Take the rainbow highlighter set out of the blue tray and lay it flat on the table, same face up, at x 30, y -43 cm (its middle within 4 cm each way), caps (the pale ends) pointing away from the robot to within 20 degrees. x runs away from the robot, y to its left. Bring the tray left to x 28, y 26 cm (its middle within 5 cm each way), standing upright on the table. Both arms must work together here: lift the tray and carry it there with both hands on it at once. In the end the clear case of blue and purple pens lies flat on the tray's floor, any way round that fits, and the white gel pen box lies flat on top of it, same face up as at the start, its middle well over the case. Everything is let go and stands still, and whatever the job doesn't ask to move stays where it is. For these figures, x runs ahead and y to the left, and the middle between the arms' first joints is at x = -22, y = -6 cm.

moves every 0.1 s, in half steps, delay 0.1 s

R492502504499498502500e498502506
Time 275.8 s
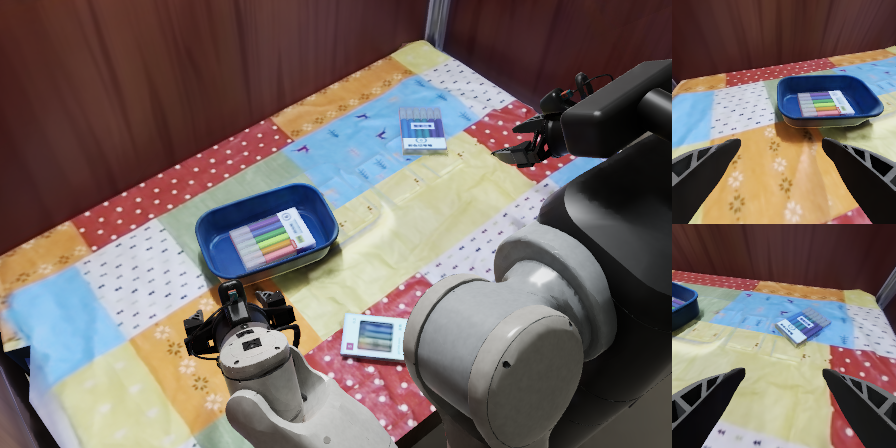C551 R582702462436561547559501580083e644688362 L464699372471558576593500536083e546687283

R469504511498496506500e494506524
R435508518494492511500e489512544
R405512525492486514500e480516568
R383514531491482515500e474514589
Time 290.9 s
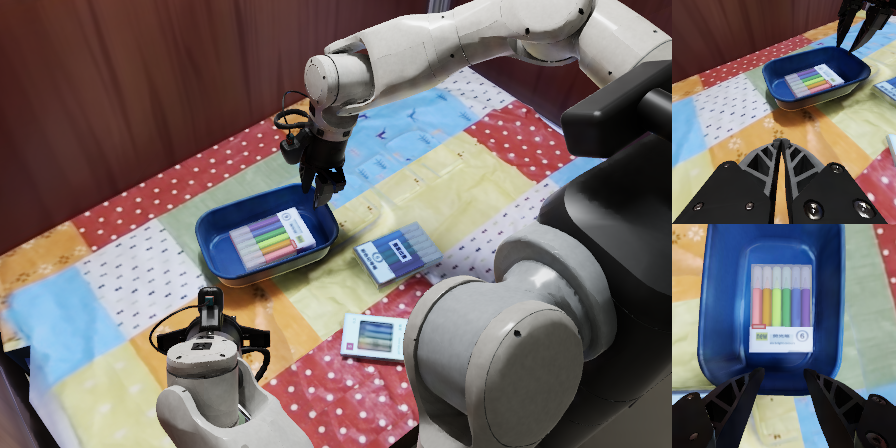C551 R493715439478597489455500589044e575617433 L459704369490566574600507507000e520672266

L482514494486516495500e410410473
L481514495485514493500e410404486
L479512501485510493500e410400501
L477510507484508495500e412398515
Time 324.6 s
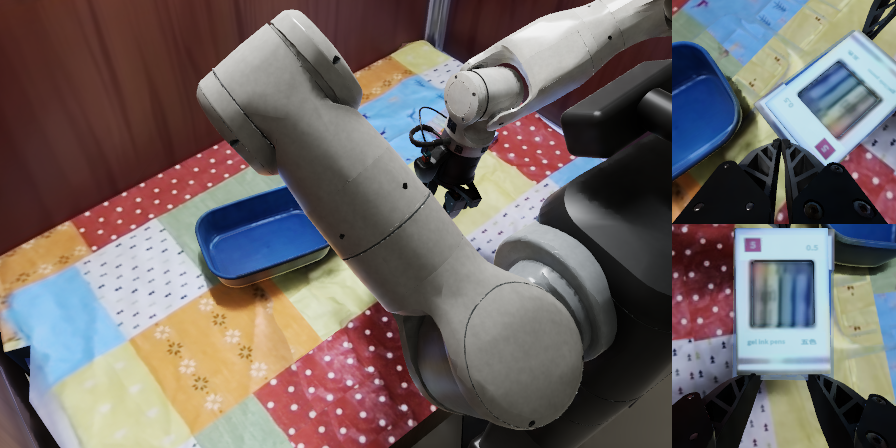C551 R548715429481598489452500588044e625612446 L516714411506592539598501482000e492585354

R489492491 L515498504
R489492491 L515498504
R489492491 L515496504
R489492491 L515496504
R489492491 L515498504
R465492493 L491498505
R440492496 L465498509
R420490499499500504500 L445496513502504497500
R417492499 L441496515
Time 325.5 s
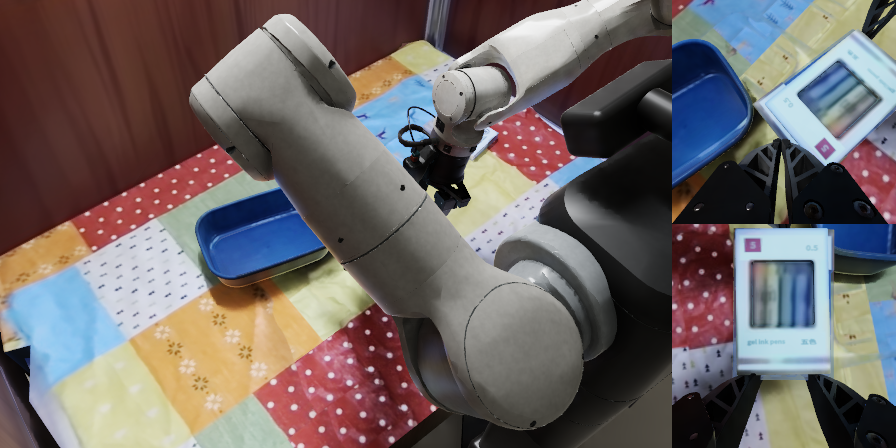C551 R542715430481598489452501588044e620612446 L510714412507592539598500481000e490585352

R426492498499502504500 L449496514
R426492498e435492493 L450498512501504498500
R418492498e427490489 L443498512
R416492501501500506500 L442498513
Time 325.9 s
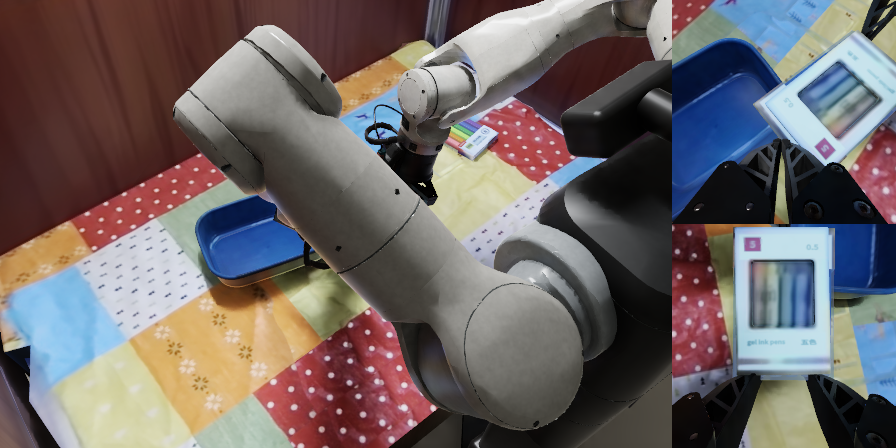C551 R528715431481598489454501589044e607612446 L496713414507592539598501479000e488586349

R418492498 L442500513502504497500
R417492496498502503500 L440500512502506497500
R417492496 L440500512
R418494498 L443500512
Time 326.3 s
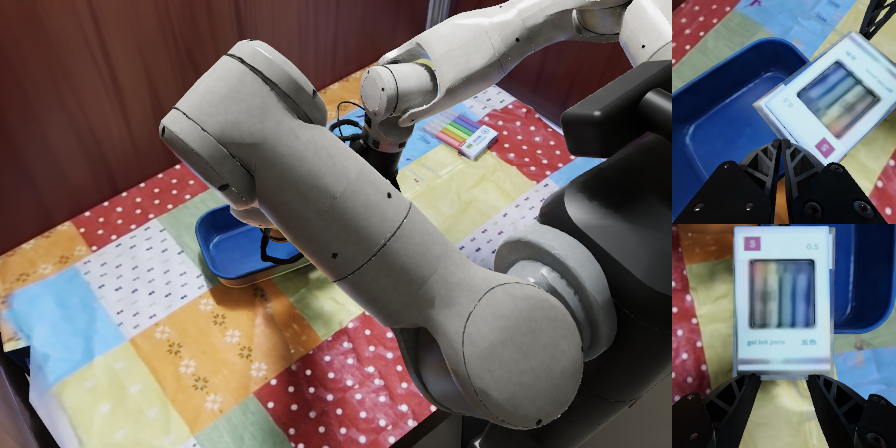C551 R514714432481598490455500589044e594613443 L482713415508592539597501477000e485588347

R418494498498502506500 L443502512501504498500
R424492497498502506500e439502471 L449502511
R446492494e456494476 L471502508
R457492497 L481502508
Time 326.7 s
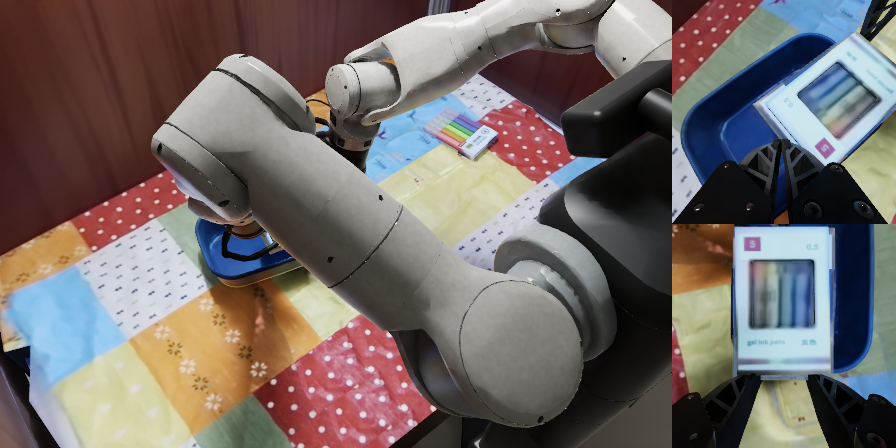C551 R501714433480597490457500590044e583615438 L469713417508592539597502477000e483591346

R456494494 L482502507
R458494493 L482502507
R465496493498500503500 L491504505500504497500
R469496491 L494504505
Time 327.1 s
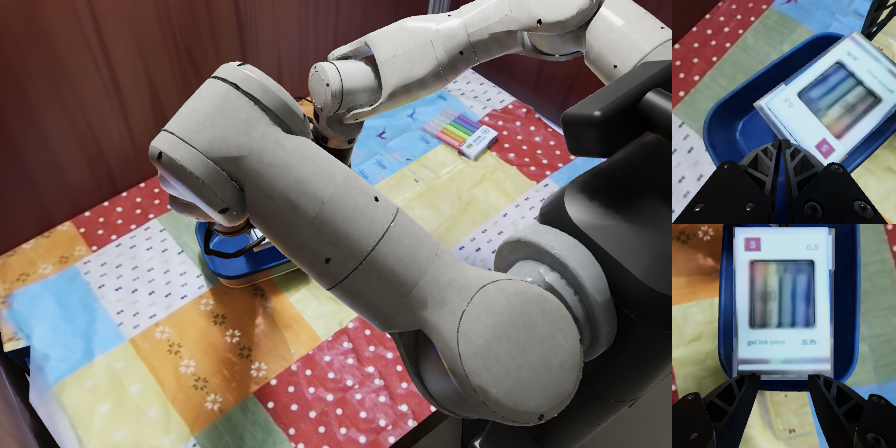C551 R495714434480598491457500590044e577616434 L462713418508592539597502476000e482593347

R473496492 L499504504
R476496492 L503504502
R480496490 L506504502
R480496490 L506504502
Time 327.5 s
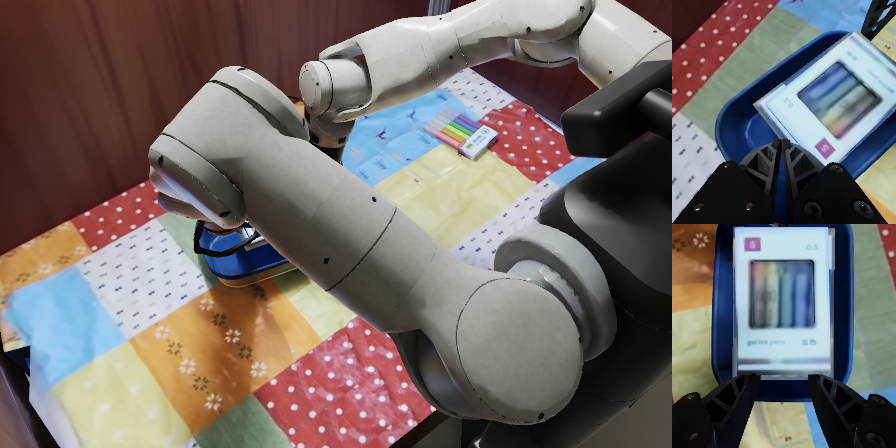C551 R492714434480598491457500590044e574617432 L459713418508592539597502476000e481594347

R479496491e484494488 L506504505
R480496490e484494488 L505504504
R483494492 L508502503
R486494492 L512502504
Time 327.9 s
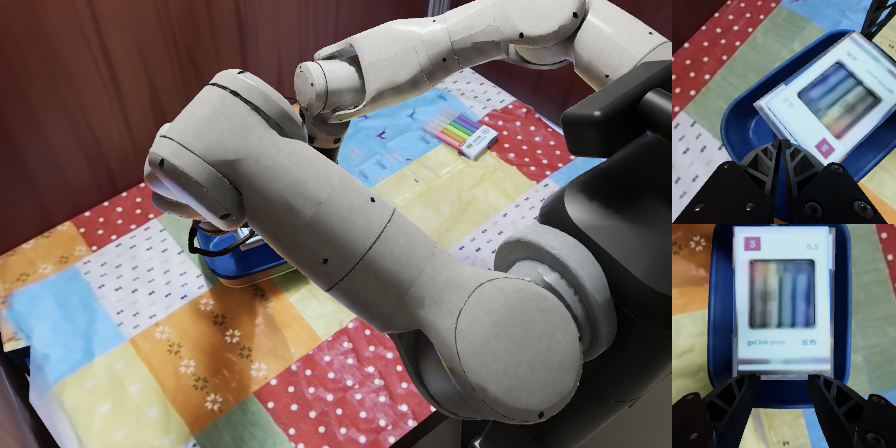C551 R490714434480598491457500590044e572616431 L457713418508592539597502476000e481595347

R489494489 L516504502
R491496488 L516504502
R491496488 L516504502
R490496490 L516504502
R490496490 L516504502
R491496488 L516504502
R491496488 L516504502
R491520488 L516528502
R491542488 L516552502
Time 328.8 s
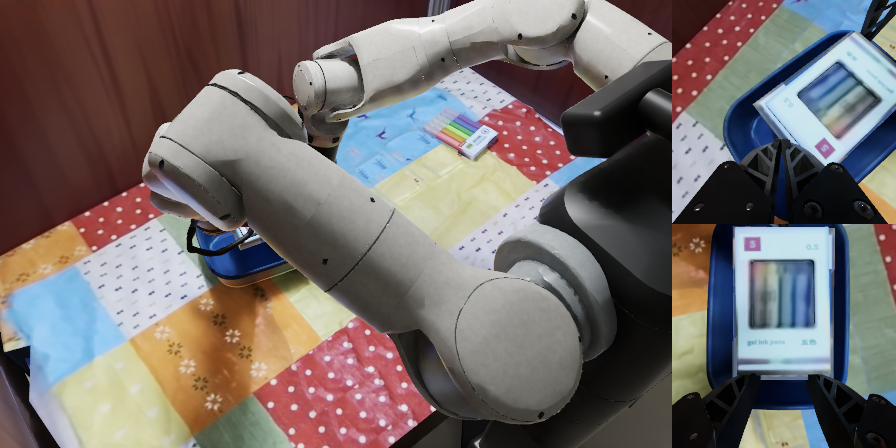C551 R489715435480597491457500590044e571617430 L457713418508592539597502476000e481596348

R493562489 L519568502
R492566491 L518570506
R492554491 L518558506
R493540492 L518544506
